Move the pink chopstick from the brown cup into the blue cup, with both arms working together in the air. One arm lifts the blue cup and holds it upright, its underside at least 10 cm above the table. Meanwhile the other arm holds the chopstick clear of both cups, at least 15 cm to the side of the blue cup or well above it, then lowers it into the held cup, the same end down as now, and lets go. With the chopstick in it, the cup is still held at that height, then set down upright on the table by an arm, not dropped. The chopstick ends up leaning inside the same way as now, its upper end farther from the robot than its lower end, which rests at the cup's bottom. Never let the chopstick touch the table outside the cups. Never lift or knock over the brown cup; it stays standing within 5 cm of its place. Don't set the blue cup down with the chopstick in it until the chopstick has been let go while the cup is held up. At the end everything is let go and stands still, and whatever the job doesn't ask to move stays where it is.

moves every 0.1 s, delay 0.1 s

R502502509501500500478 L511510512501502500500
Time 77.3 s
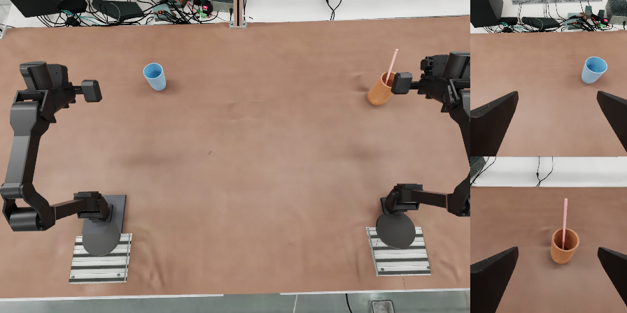C569 R635690394497563577600501504086 L370685381495563578600501505086

R504503519502501499478 L522521524502505499500
R506507527502501498491 L532531534503507499500
R506507530503501498510 L535535538503507499500
R508510533503501498500 L540539542504508499500
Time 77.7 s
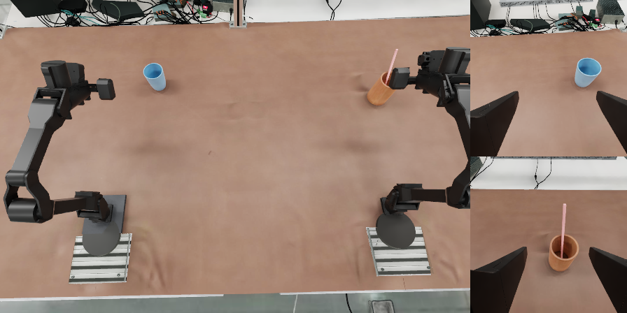C569 R636693403499561579600499503065 L381696393503560580600501496086

R508510535504501499500 L540541543504508499500
R508512534504501499500 L540543543504508499500
R508513532503501498500 L539543541504508499500
R507512529503501498500 L534539537504508499500
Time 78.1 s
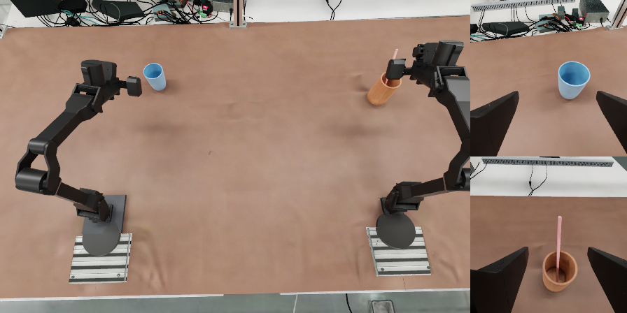C569 R639699416501558581600497501064 L395714411512556582599500486086

R506511526503501498500 L531535533503507499500
R504509520 L524527525502505499500
R503507515 L518520519502504499500
R502503508 L510509510
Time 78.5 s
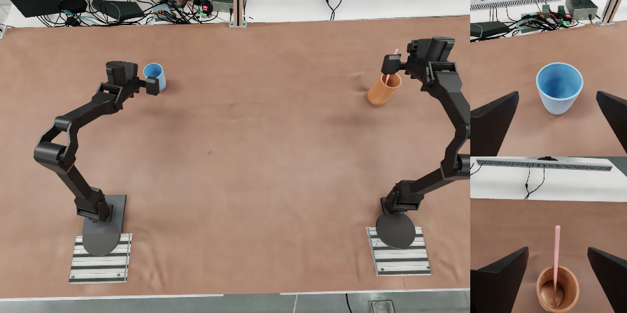C569 R641703425503556583600495500064 L405726422519553583598500478086

R501500503 L503502503
hold
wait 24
R501513507504500500500 L502512504504500499500
R503524514506500500500 L502525508508500498500
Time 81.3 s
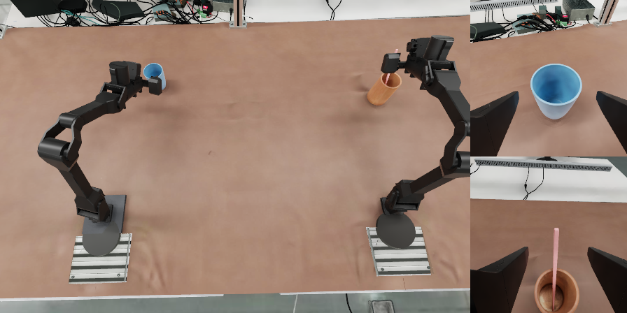C569 R641704426503554584600495500064 L406728423520551584597500477086

R504530519506500500466 L504534512510500498500
R503527521506500499466 L504533515510500497500
R502521519503500499480 L505529517508500498500
R502516516 L505525519505500499500
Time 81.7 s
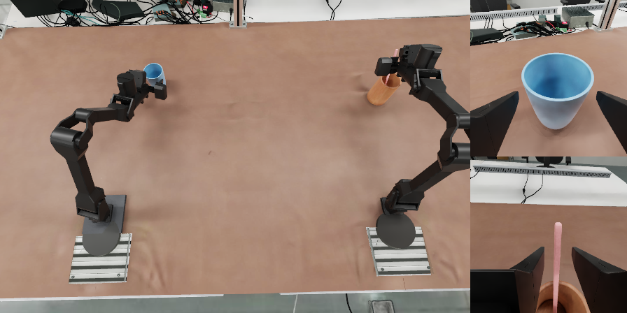C569 R642716434503548588600495500024 L407741429522539590597500477086

R501507508500500500505 L505517517
R500501503 L505510515
R500498500501500500471 L503504508500500500460
R500498500501500500471 L500502502500500500460
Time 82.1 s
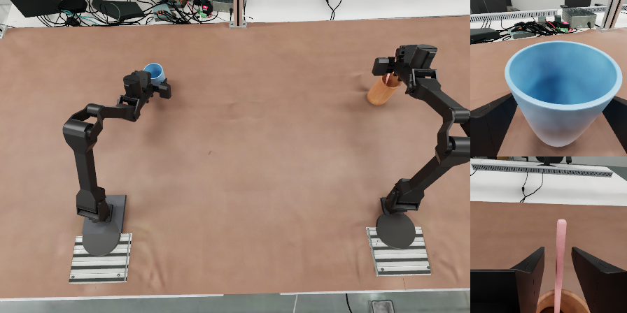C569 R642718436503548588600495500015 L409746435522537590597500477073

R500500500500500500485 L499501500500500500460
L499501500499500500460
L500501500499500500460
L501501500500500500460
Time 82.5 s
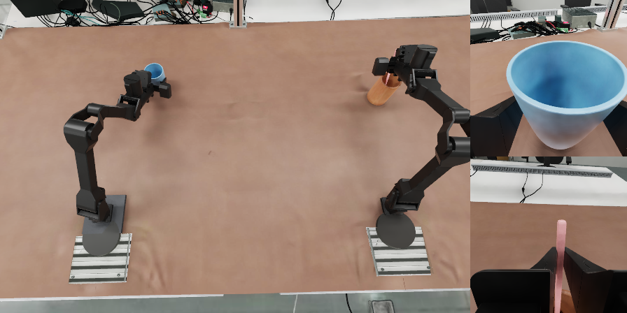C569 R642718436503548588600495500005 L409746435522537590597500477069

hold
hold
hold
hold
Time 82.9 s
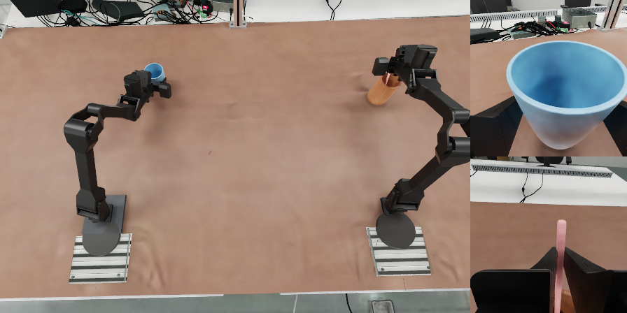C569 R642718436503548588600495500005 L409746435522537590597500477069

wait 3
R501484498503500501496 L501486499
R501469497505501501496 L503473497
R502453495508501502496 L513461492500503500490
R503447494509501502496 L522454487501505500490
R503444493510501502496 L531454481501507500490
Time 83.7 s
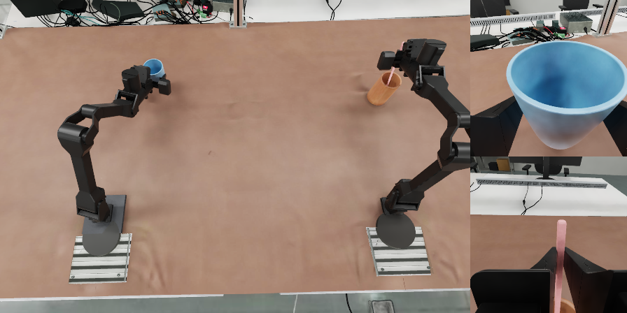C569 R643702435503540592600497498005 L413734432524538589596500473069

R503442493510501502496 L535454479501508499490
R496441490509500502496 L541461476500509499490
R489440487509498502496 L543467473500510500490
R474449484506494503496 L548478470501511500490
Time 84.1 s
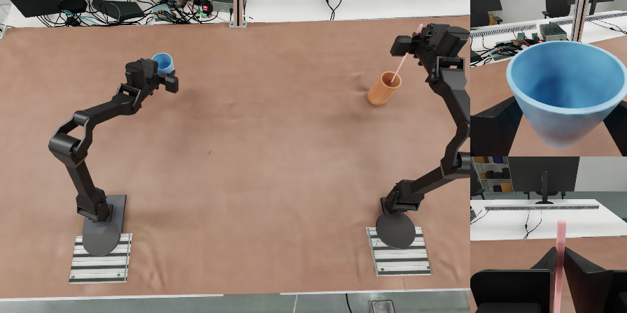C569 R641678432502528596600500498005 L429718423535538585592500462069

R463459483504492503496 L550486469501512500490
R452469480501489502496 L553495467500512500490
R447472477501488502496 L554497465500513500490
R440474475501486503496 L557497465501513499490
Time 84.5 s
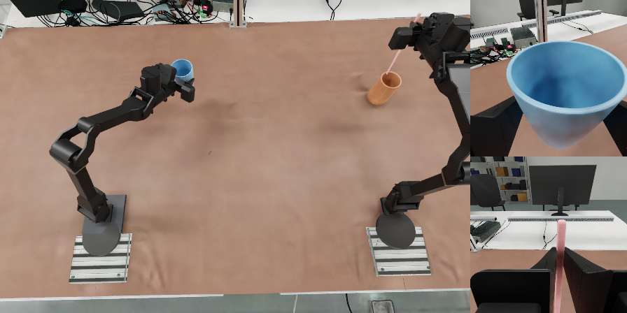C569 R624664423487524596599503512005 L451716411550538578584500446069

R436475473501484503496 L558498464501513499490
R432476471501482503496 L558498464500513499490
R429477470501481504496 L557498464500513500490
R426480469500481504496 L557498464500513500490
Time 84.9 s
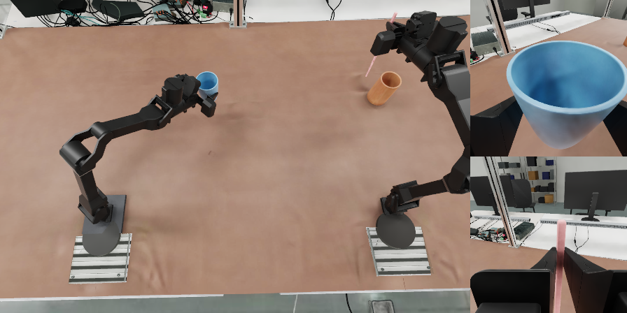C569 R596654411463522590593507536005 L474716397563538568573500432069

R426482468500481504496 L557498464501513500490
R426488469501481503496 L555498465500512499490
R427491469501481503496 L554498466500511499490
R429495470500482503496 L550499469500510500490
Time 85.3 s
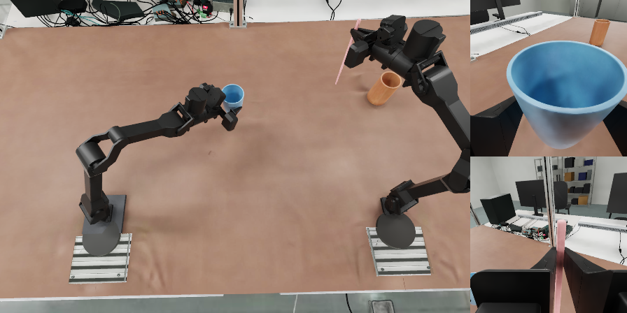C569 R566649398439519577579511560005 L497716384574538556560500420069

R432497471500484503496 L547498471501509500490
R437498473501486503496 L542498473500508499490
R440500475501487502496 L539498475500507499490
R447503478500489502496 L534498479500506500490
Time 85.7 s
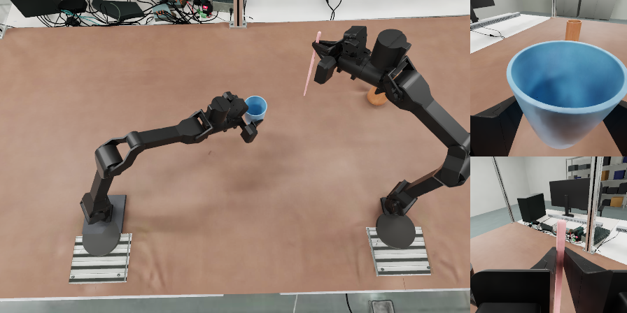C569 R540648385424517563565513575005 L515716374580538547551500414069

R452505479500491502496 L530497482501505500490
R462509484500493501496 L522497486501504499490
R468509487500494501496 L516498490
R481507493500497501496 L507497496
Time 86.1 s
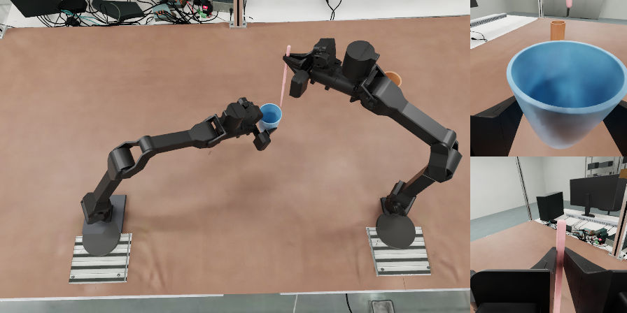C569 R523652378417516554556514582005 L524717368582538542546500411069

R490505496 L502498499
R497503498 L500498501
L500498501
L501498500
